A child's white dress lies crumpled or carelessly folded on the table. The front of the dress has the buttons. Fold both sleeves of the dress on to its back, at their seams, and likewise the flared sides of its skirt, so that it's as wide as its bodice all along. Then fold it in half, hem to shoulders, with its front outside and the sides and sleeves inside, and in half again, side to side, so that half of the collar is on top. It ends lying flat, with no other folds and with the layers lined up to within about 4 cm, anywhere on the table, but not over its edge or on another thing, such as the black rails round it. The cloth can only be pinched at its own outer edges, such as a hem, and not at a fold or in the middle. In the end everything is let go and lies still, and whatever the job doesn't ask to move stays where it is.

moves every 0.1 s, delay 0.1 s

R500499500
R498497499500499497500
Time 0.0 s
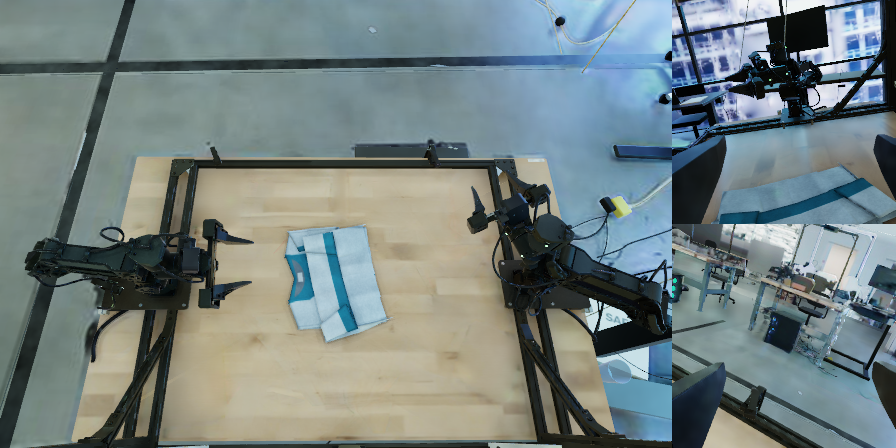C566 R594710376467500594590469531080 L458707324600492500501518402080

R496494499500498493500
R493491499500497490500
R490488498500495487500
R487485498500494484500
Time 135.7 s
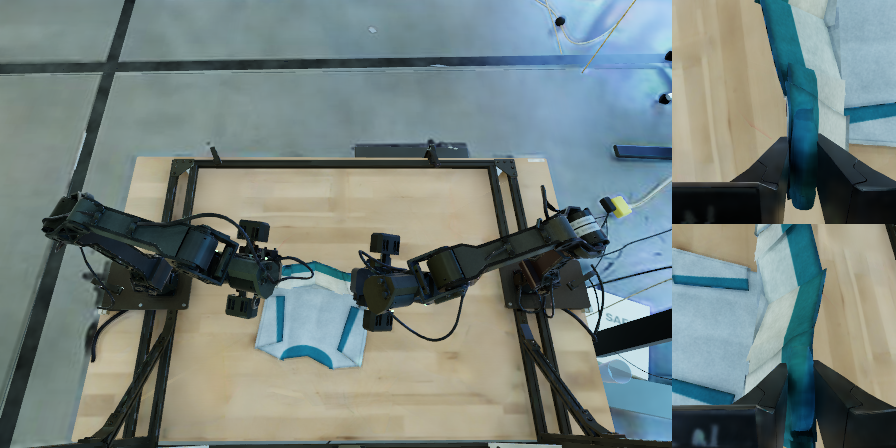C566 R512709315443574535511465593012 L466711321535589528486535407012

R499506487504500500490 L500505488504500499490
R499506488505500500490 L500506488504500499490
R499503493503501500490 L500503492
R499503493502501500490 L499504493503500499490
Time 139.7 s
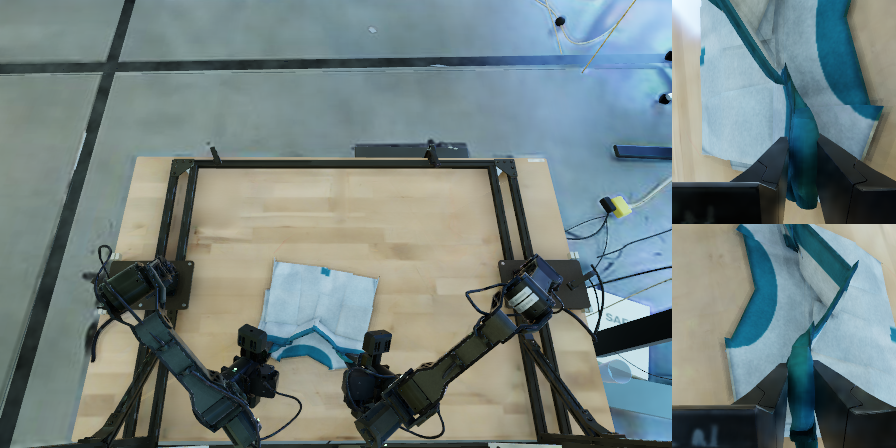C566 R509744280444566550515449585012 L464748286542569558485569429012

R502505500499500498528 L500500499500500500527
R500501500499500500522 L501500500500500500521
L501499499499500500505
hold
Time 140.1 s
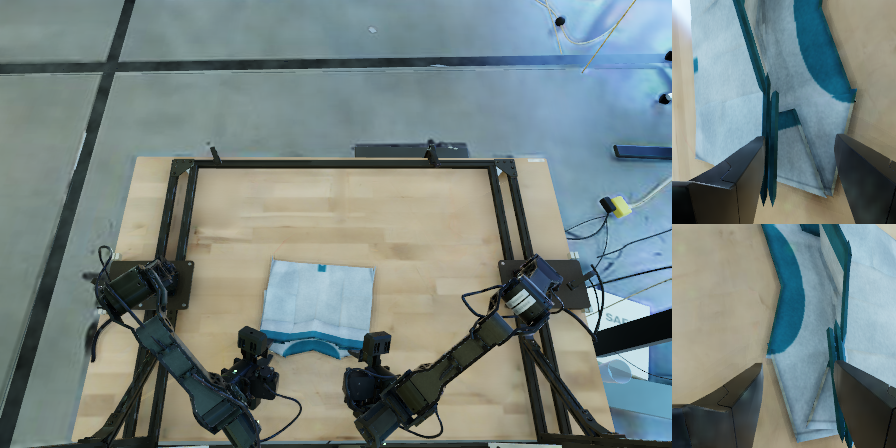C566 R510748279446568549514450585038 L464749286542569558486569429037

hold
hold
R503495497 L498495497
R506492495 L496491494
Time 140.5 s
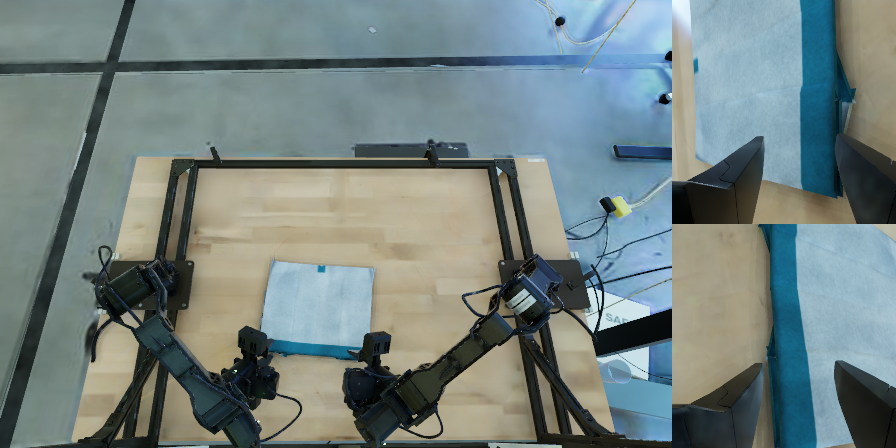C566 R510748279446568549514450585038 L464749285542570558486568428038

R507489493 L494488492
R507488493 L494488492
R507488493 L494488492
R508489493 L494488492
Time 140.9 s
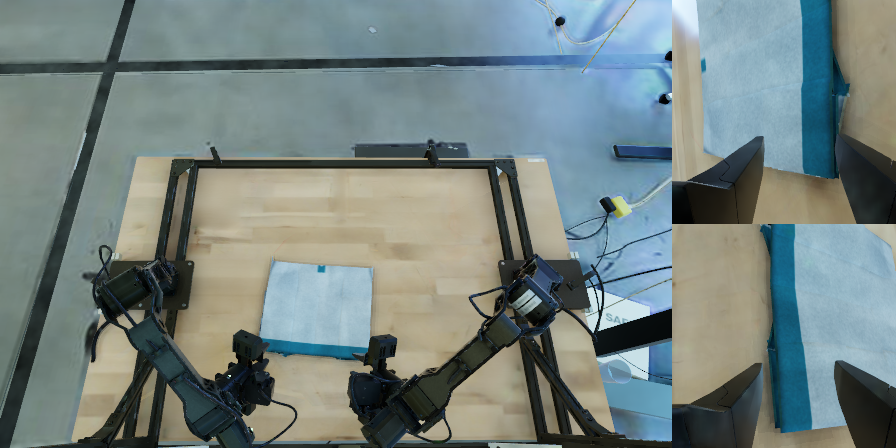C566 R513743277446568549514450585038 L462744282542570558485568429038

R507489493 L494488493
R506490494 L495490493
R503494497 L497494496
L499498499
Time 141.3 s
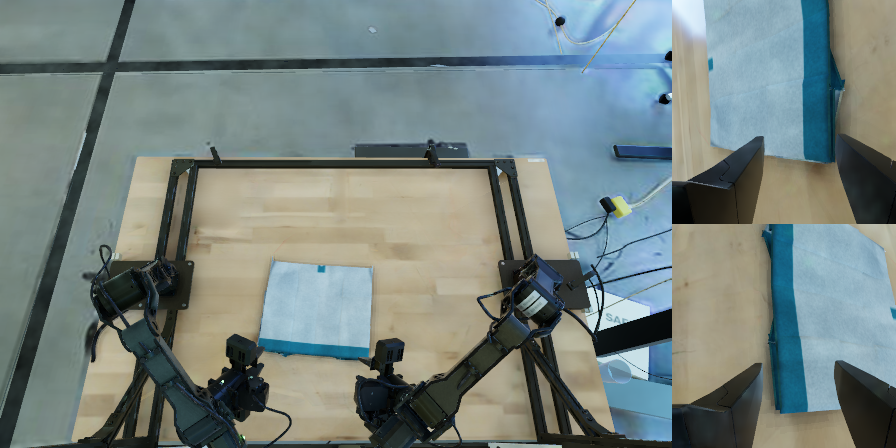C566 R516739274445568549514450585038 L460740280543570558485568429038

hold
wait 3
L510500508496493498500
L520500516493487496500
L528500521490483495500
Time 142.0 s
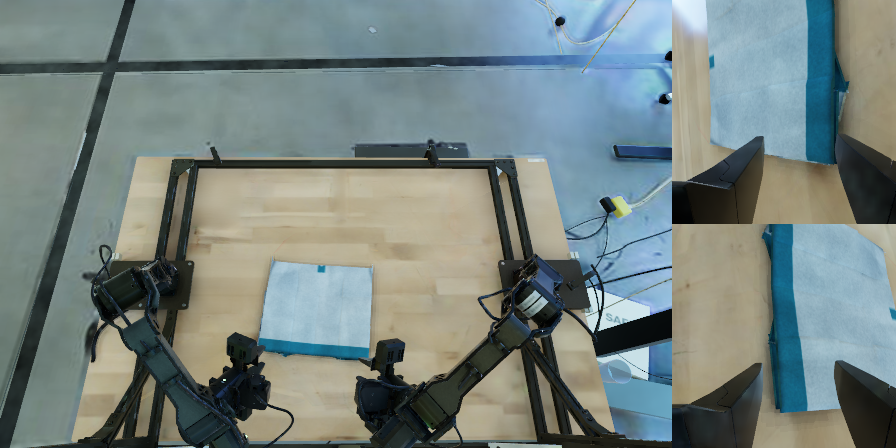C566 R516739274445568549514450585038 L463740282540570559490567426038

L529499522490484495500
L529499522490484495500
L529499522491485495500
L518500515494490497500
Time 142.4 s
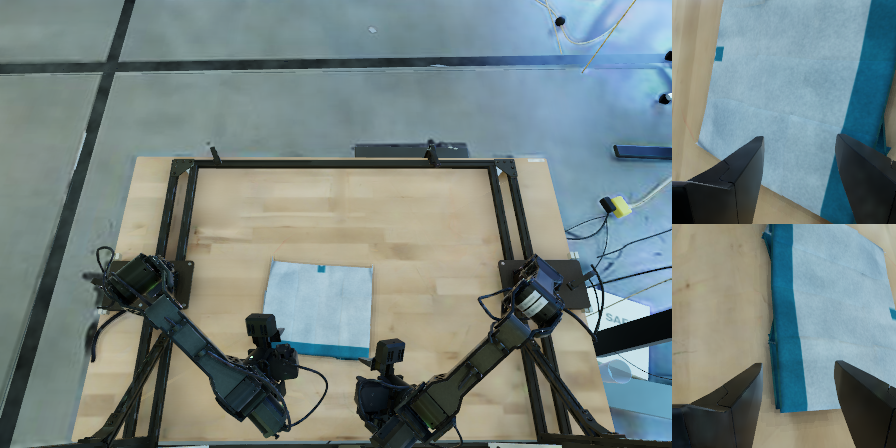C566 R516739274445568549514450585038 L474740291532576557513556418038

L519500514494490497500
L523500518493488497500
L520499516494490497500
L520500515494490497500
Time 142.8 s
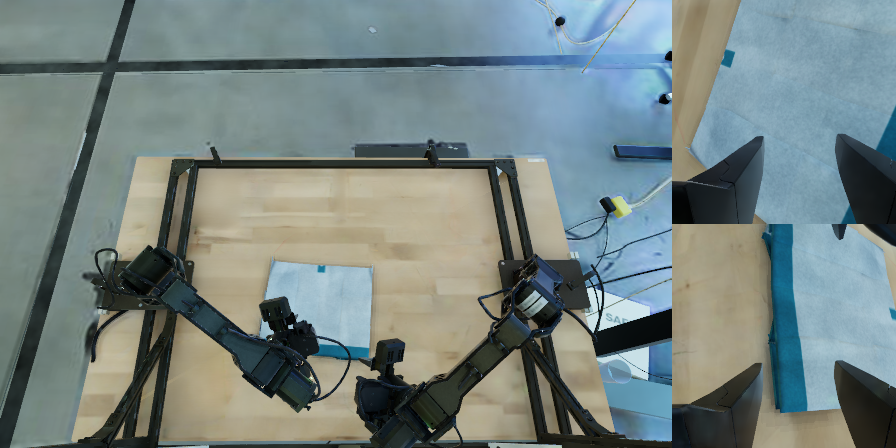C566 R516739274445568549514450585038 L482740298527579555528548417038

L524501518493488497500
L521500517494490497500
L521501516494490497500
L524501518492488497500
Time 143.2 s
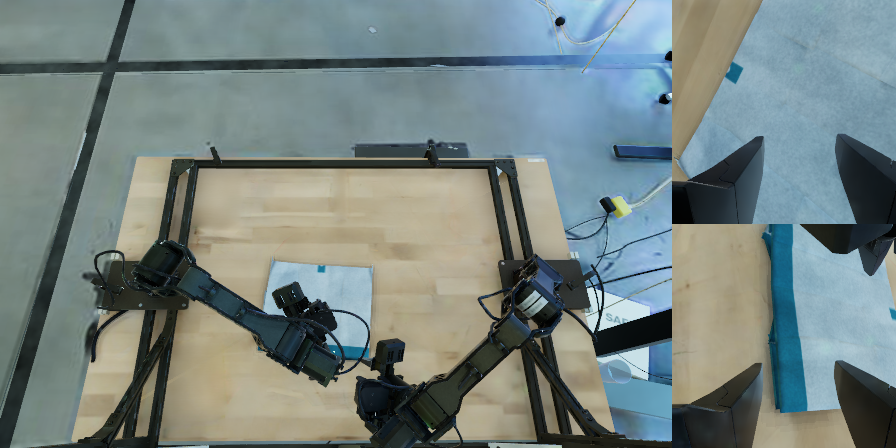C566 R516739274445568549514450585038 L490740304523582552542540418038

L520500516494490497500
L520501515494490497500
L525501518492487496500
L519501516494489497500
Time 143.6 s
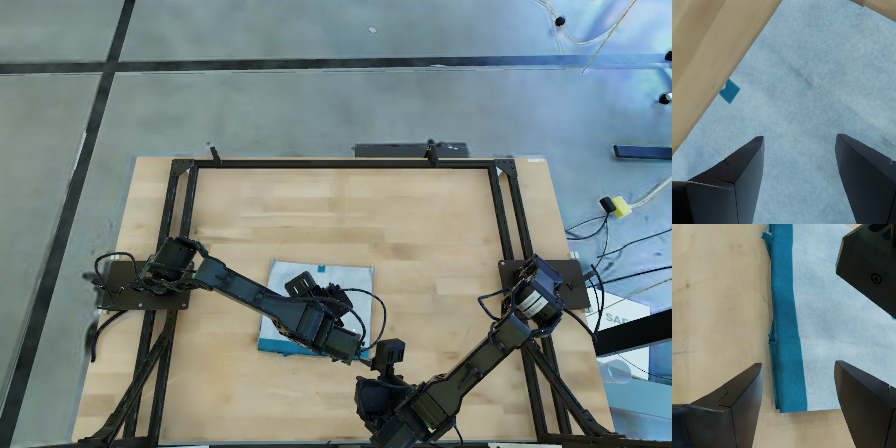C566 R516739274445568549514450585038 L499740311519586547556530423038

L519501515494489497500
L524502517492487496500
L518501515494490497500
L516502513494490497500
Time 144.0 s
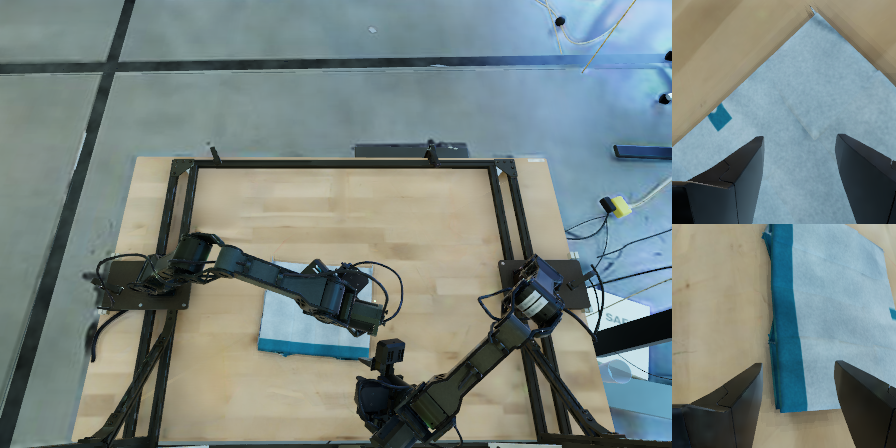C566 R516739274445568549514450585038 L507741318516589542570520432038

L520503515493488497500
L524503520491484495500
L521503517491485495500
L513503509494490498500
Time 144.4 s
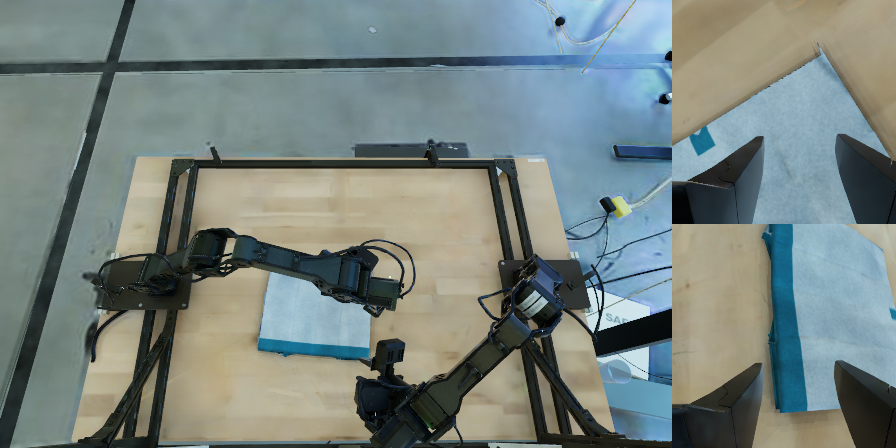C566 R516739274445568549514450585038 L515742325514592536582510444038

L511503508495492498500
L510504508495491497500
L510504508495491497500
L508503505496493498500
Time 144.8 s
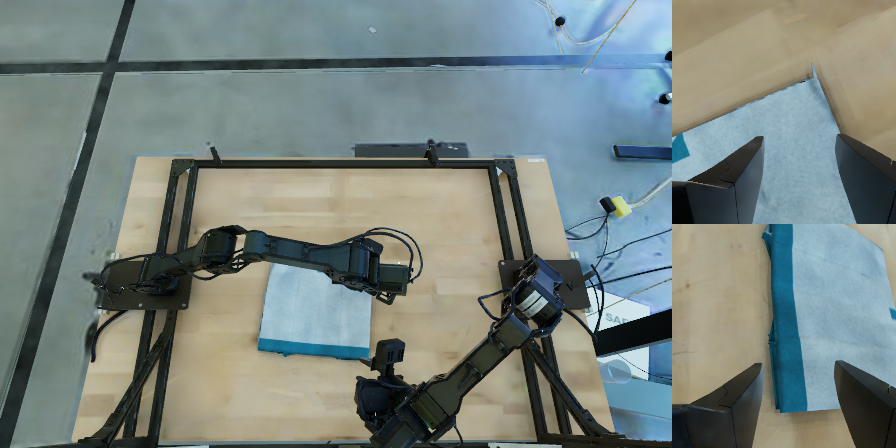C566 R516739274445568549514450585038 L519743328513594531589502455038

L506503504496494499500
L504503503496495499500
L504503504497495499500
L504503503497495499500
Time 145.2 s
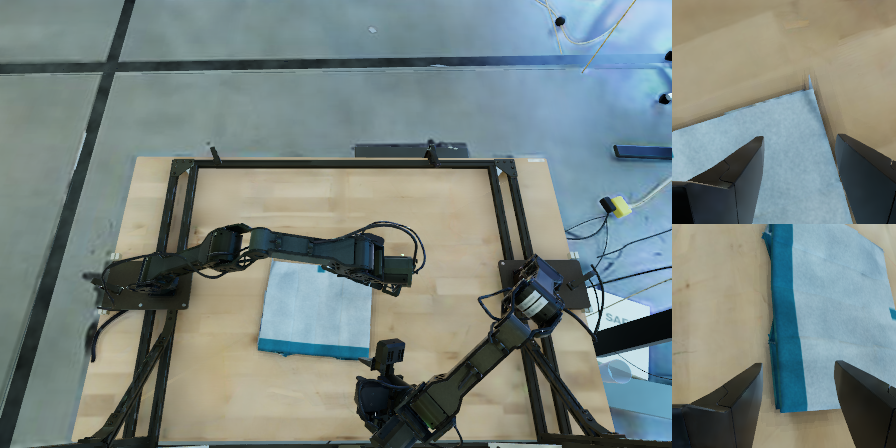C566 R516739274445568549514450585038 L522744330513595527593498462038

L504503502497495499500
L503503503497495499500
L503501503498496499500
L501501502
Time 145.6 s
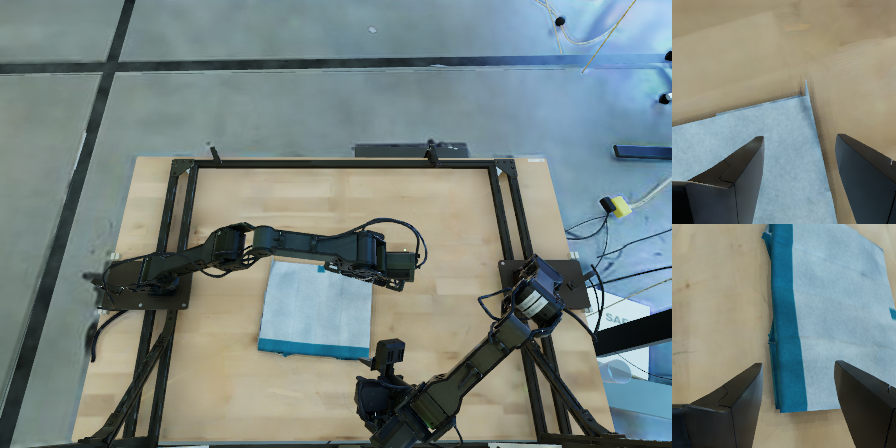C566 R516739274445568549514450585038 L523745331513596524595496469038

hold
hold
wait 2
L505507498499500498500
L509512497499500497500
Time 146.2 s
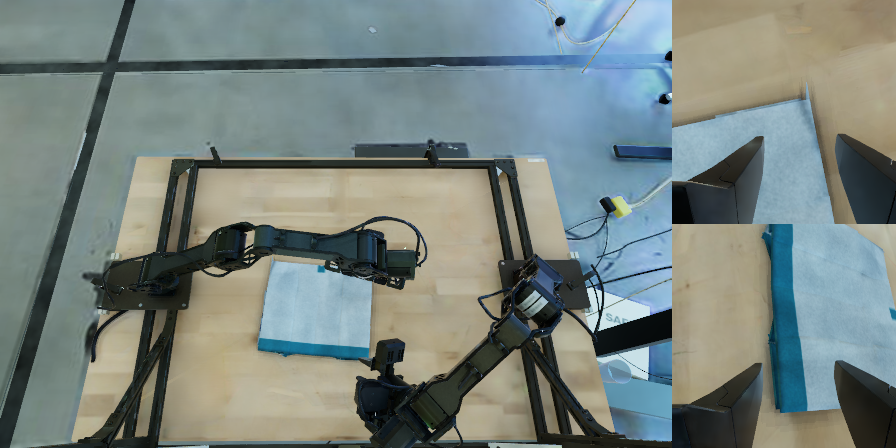C566 R516739274445568549514450585038 L523746331513596524595495470038

L510512497499500496500
L505507498
L503507499
L503506500
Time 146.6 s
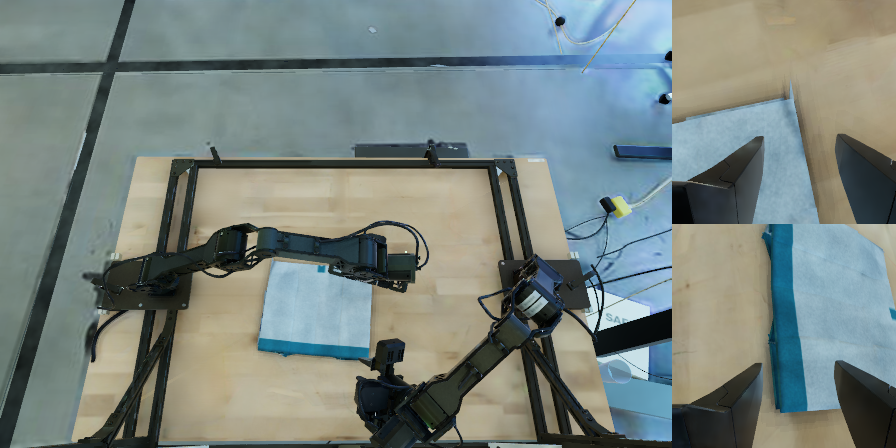C566 R516739274445568549514450585038 L526750330516596523595491470038

L502508500
L502506500500500501500
L501505500
L502505499
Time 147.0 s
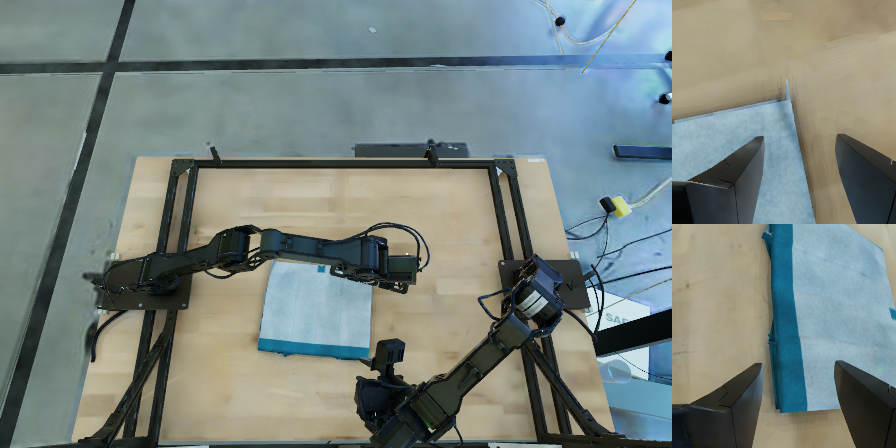C566 R516739274445568549514450585038 L527752330516596523595492470038

L502505499
L502505500
L501503500
hold
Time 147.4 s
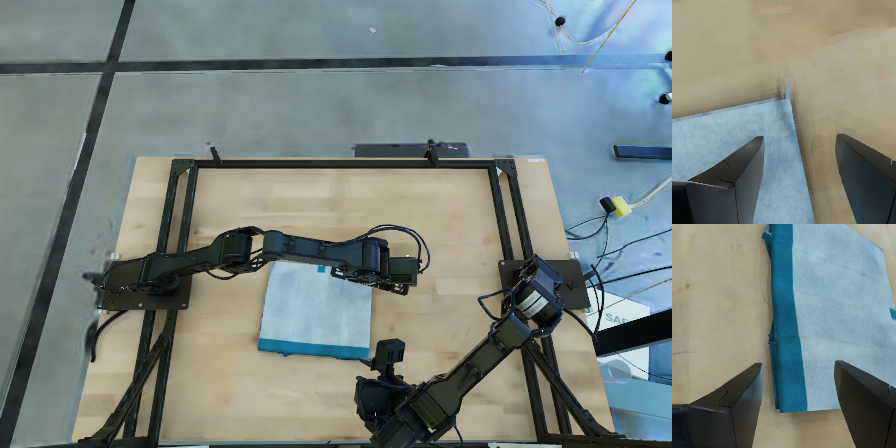C566 R516739274445568549514450585038 L527754330515596523595492470038

hold
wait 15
L500506500499500502500
L500512501
L500512500
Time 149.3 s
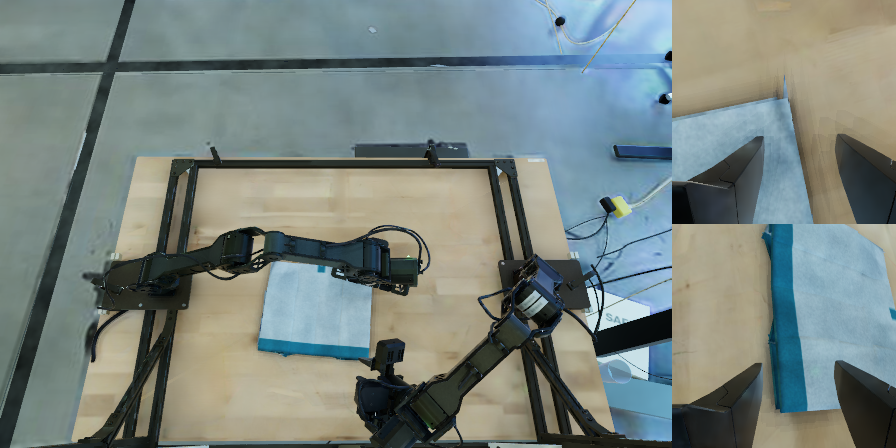C566 R516739274445568549514450585038 L527756330515596522595493470038

L500510500500500502500
L500509500
L499510501
L498510500500501502500
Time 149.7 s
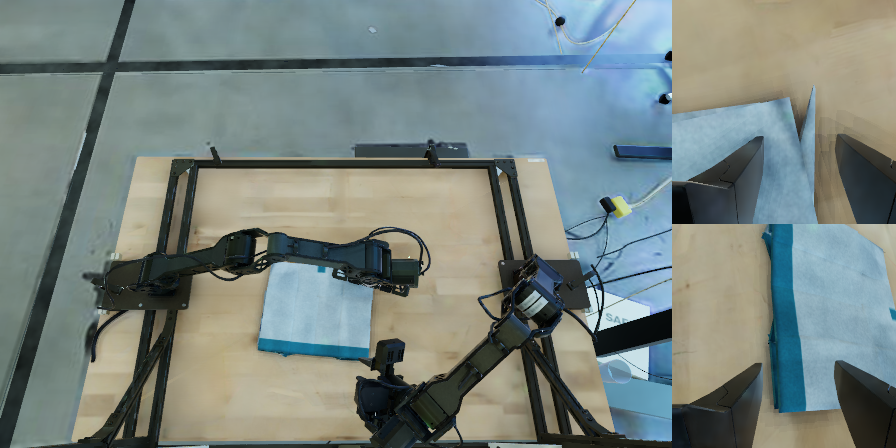C566 R516739274445568549514450585038 L528758330514596522595493470038

L498511500
L498510500
L496509500500500503487
L494509501500500503487
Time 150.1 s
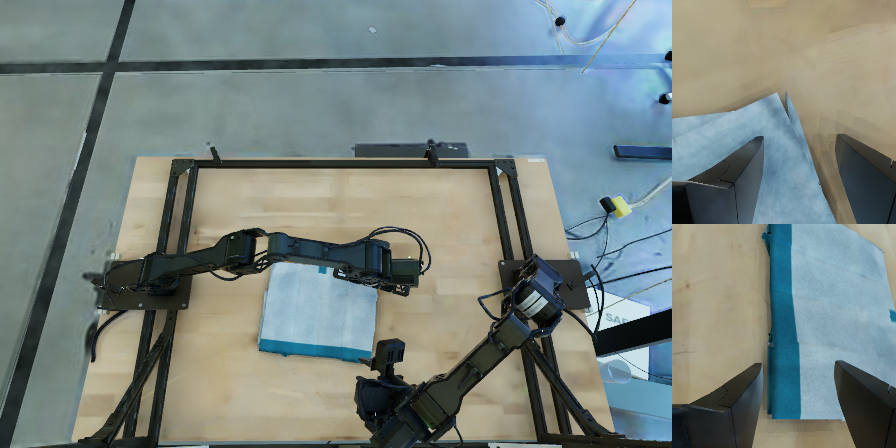C566 R516739274445568549514450585038 L528758330515596523595493470036

L494508500500500502482
L494508500500500502489
L496508500500500502478
L497508500500500502482
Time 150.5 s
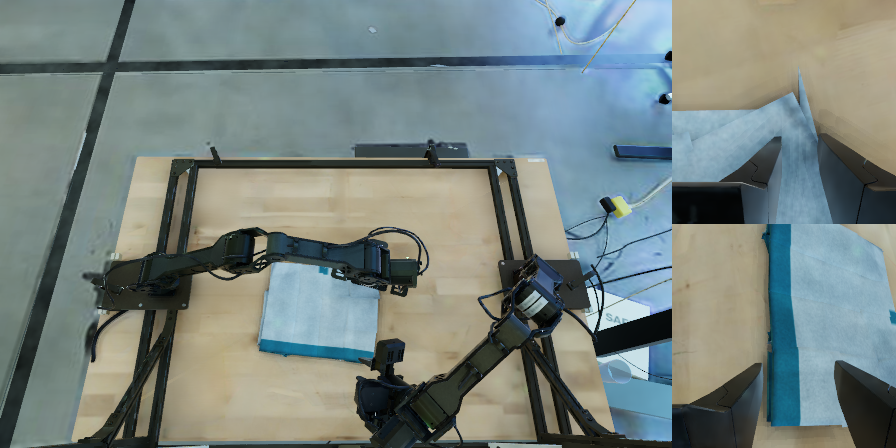C566 R516739274445568549514450585038 L527758330514596523595493470015

L496508500500500502489
L497508500500500502489
L497507500500500502489
L497507500
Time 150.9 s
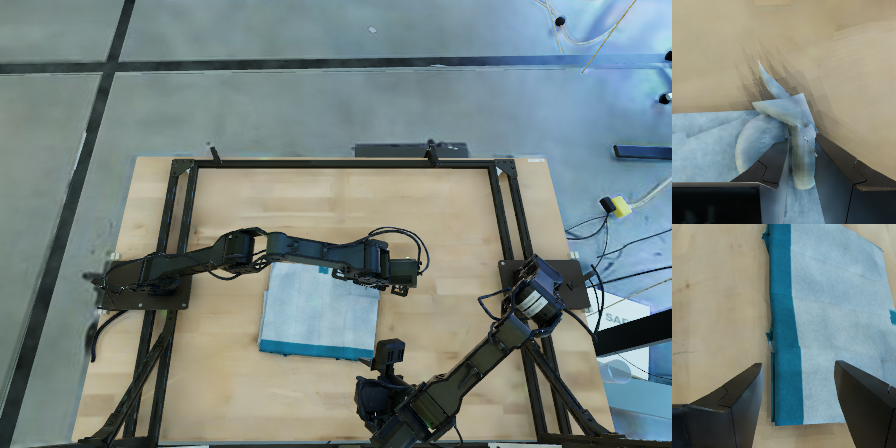C566 R516739274445568549514450585038 L528758330515596523595492470012

L497507500
L496508500
L496508500
L497508500
L496508500
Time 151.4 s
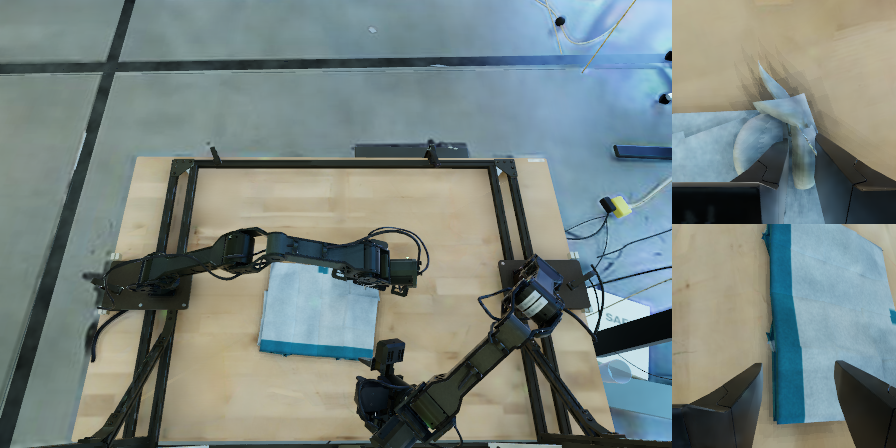C566 R516739274445568549514450585038 L528758330515596523595492470012

L497507500
L497507500
L497507500
L497508500
L497507500
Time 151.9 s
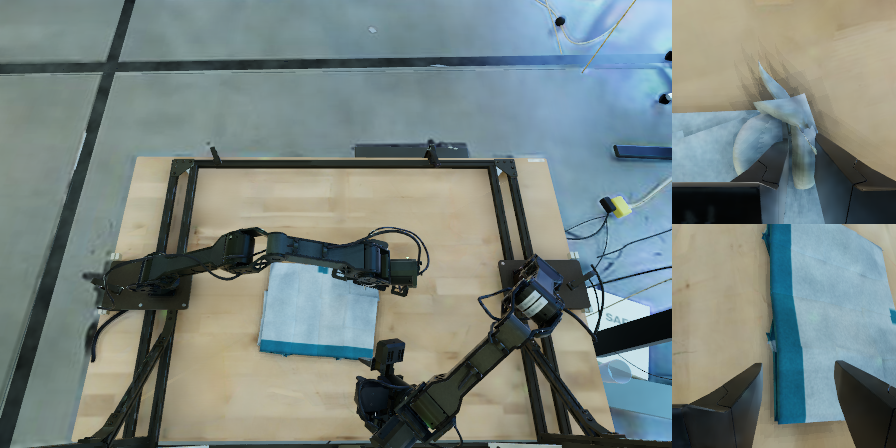C566 R516739274445568549514450585038 L528758330515596523595493470012

L496507500
L496508500
L497508500
L497508500
L497507500
L497507500
L493484500497500500490
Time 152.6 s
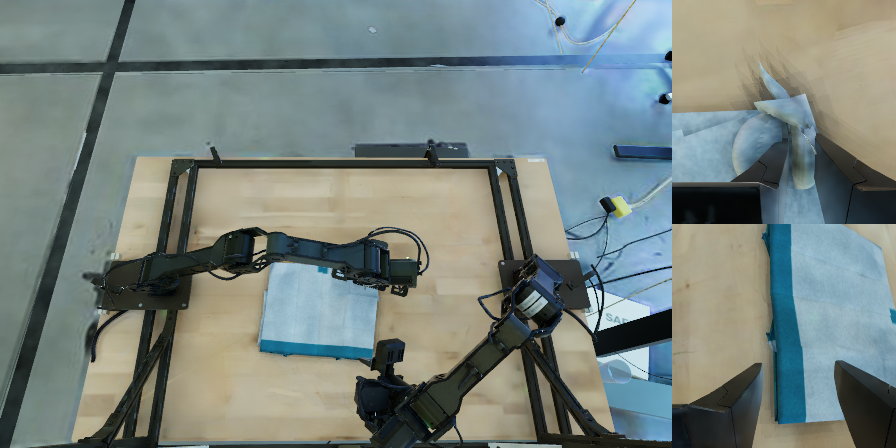C566 R516739274445568549514450585038 L528758330515596523595493470012

L490462501493499497490
L485449501491498496490
L484443502491498496490
L478450502491497493490
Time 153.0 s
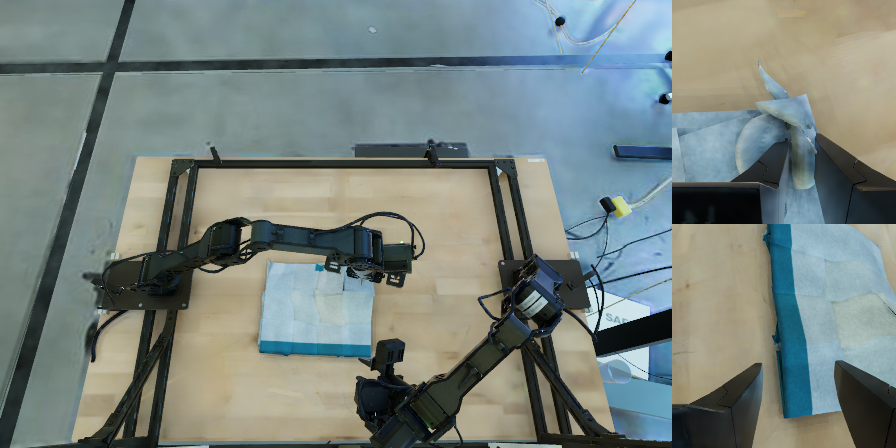C566 R516739274445568549514450585038 L523744330517598514595487473012

L473456503489496490490
L471462503489495486490
L469469504490495485490
L468477503492495485490
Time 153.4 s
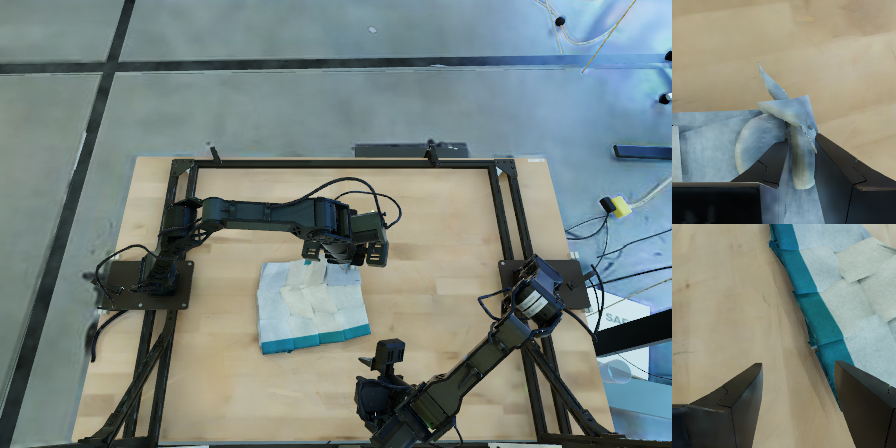C566 R516739274445568549514450585038 L512727331531595502594470482012

L469480503493495485490
L479489502496497491490
L478490502496497490490
L471491502495496487490
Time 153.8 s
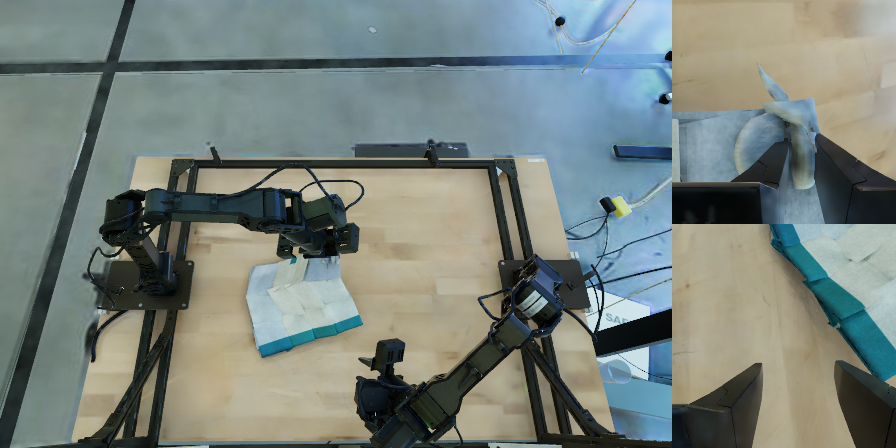C566 R516739274445568549514450585038 L502720332548588497587452490012

L466495504495495483490
L467499503496495482490
L467507503498495483490
L469511503499496484490
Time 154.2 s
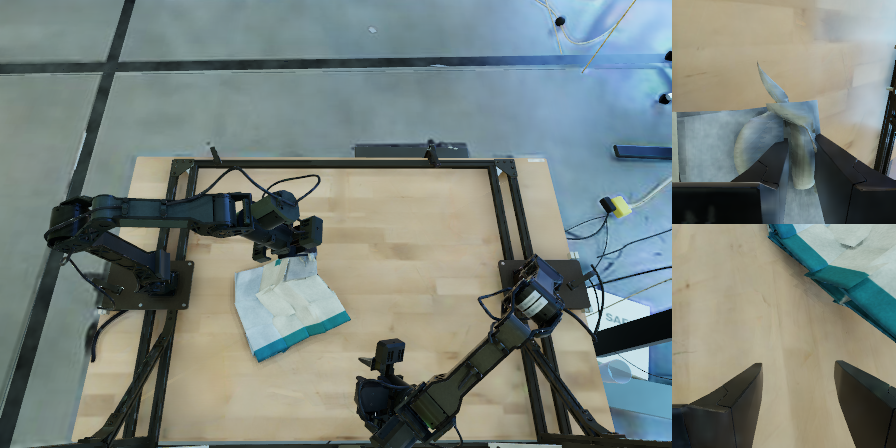C566 R516739274445568549514450585038 L489718333567575497575433499012

L471515503501497486490
L473517503502497488490
L474521503503498491490
L474525504504498494490
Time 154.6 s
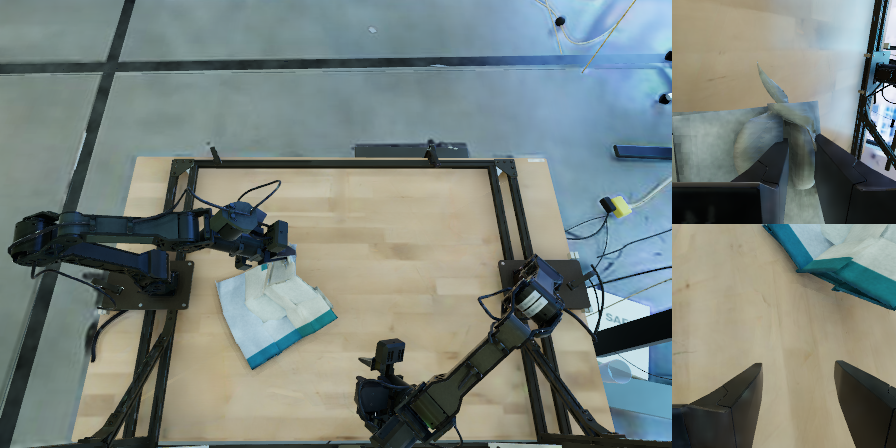C566 R516739274445568549514450585038 L477724334579561501561421501012

L477529503506499496490
L480531502507499497490
L488522502504499499490
L490523501504499499490
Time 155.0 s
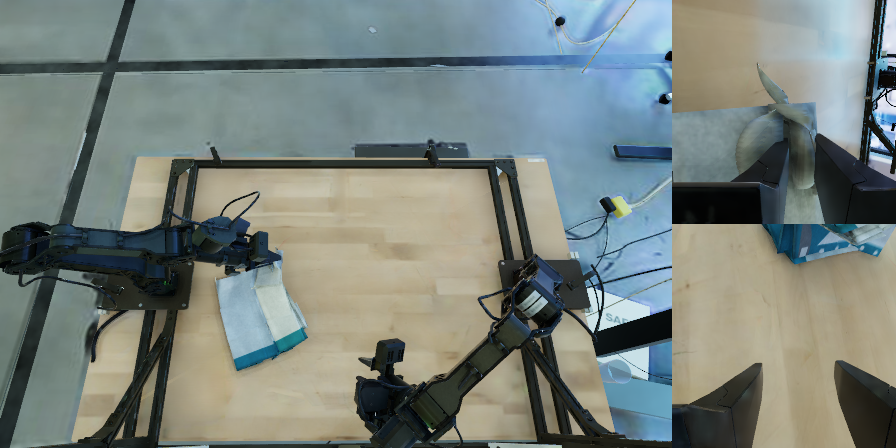C566 R516739274445568549514450585038 L468735335582556507556418496012

L489528501506499499490
L489527501506500499490
L495513501503500500527
L499504500501500500527
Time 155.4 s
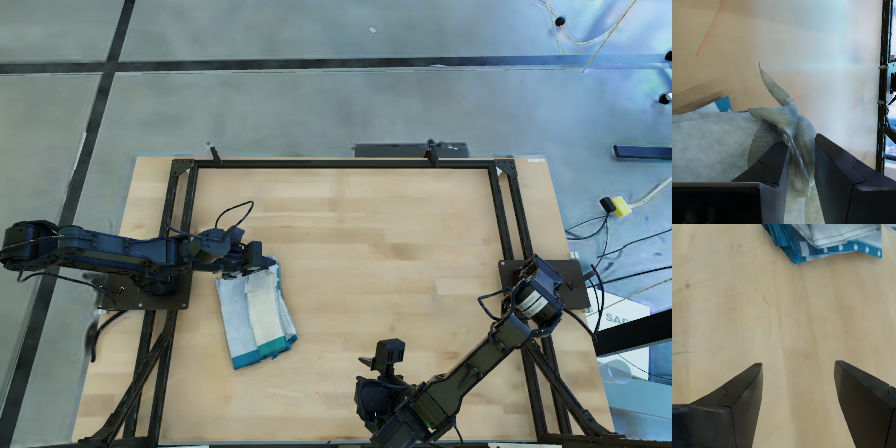C566 R516739274445568549514450585038 L464744335583554511555417491014

L500500501500500500521
L500501500500500500505
hold
hold
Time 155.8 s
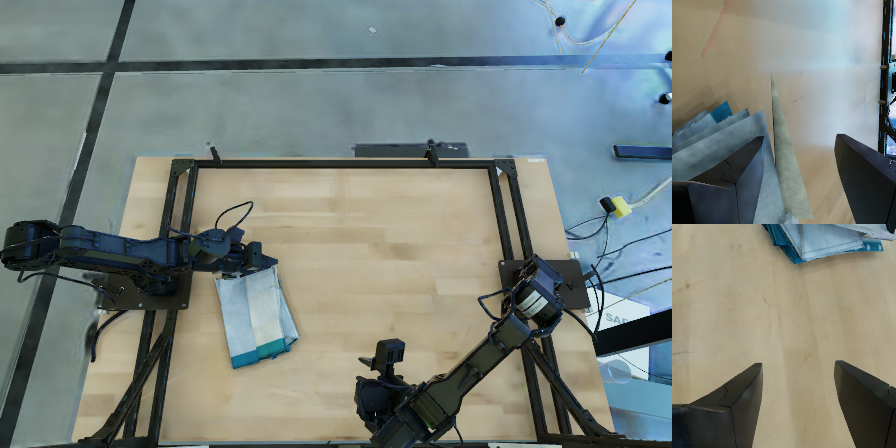C566 R516739274445568549514450585038 L464745335583554511555417490037

hold
L492479500
L485456499
L488468498
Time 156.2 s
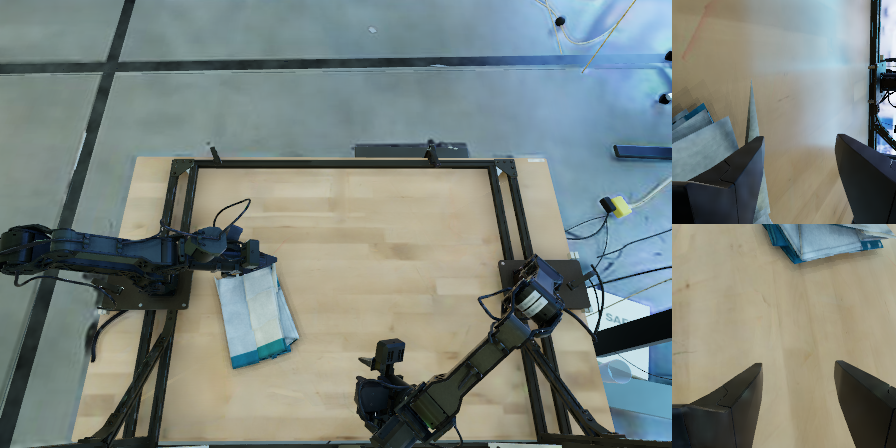C566 R516739274445568549514450585038 L463739335584554511555417491037

L496489499
L501497500
hold
hold
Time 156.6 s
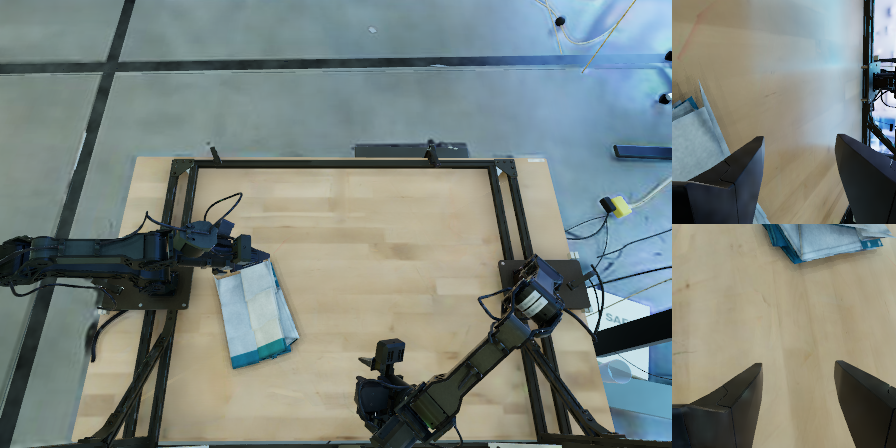C566 R516739274445568549514450585038 L461733335584553511554416490037

hold
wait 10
L500501500499500502500
L501502499497499505500
L502504497494498511500
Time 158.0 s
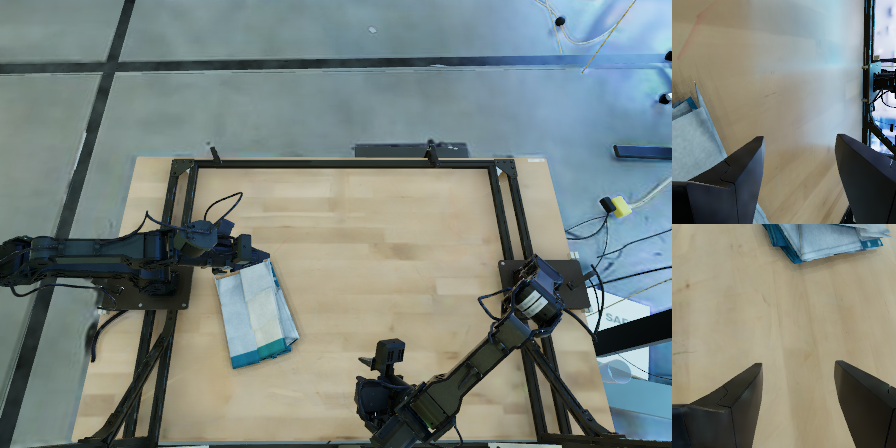C566 R516739274445568549514450585038 L461733335583554511555417491037

L502505495492497516500
L503506494490495520500
L502508494489494523500
L502509493489492526500
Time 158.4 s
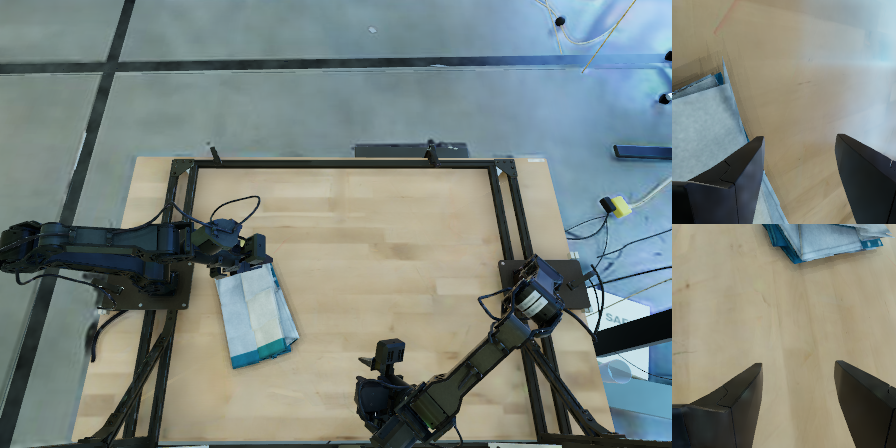C566 R516739274445568549514450585038 L462736333567574507574433503037

L502510492491492528500
L501510492493491528500
L501509493494491527500
L500508493496490525500
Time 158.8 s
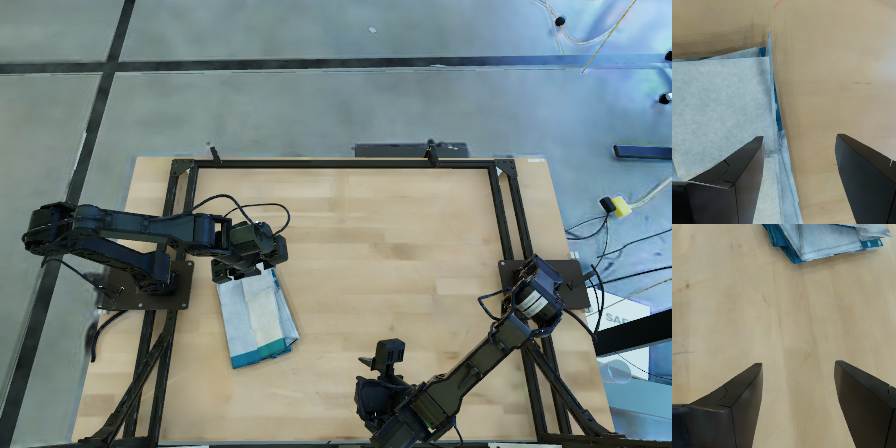C566 R516739274445568549514450585038 L462739330534594502592466520037

L499508493498491523500
L499507494499493519500
L500505496499495514500
L500502498500497509500
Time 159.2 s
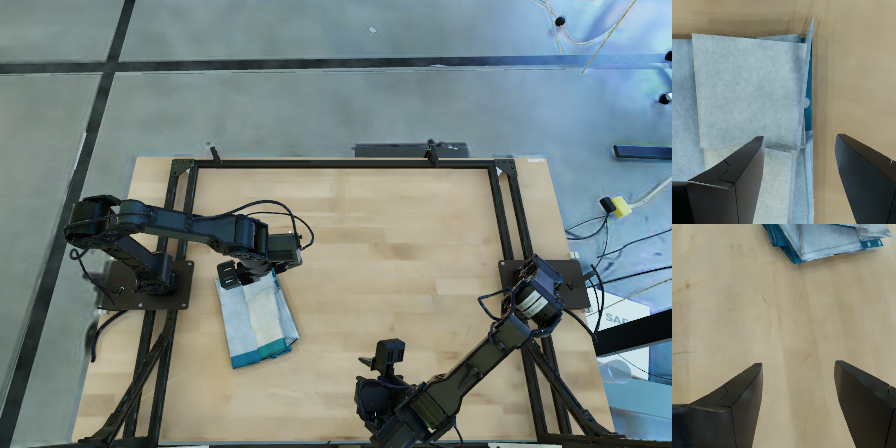C566 R516739274445568549514450585038 L462742327506600501595494531037

L500501500500499504500
hold
hold
hold
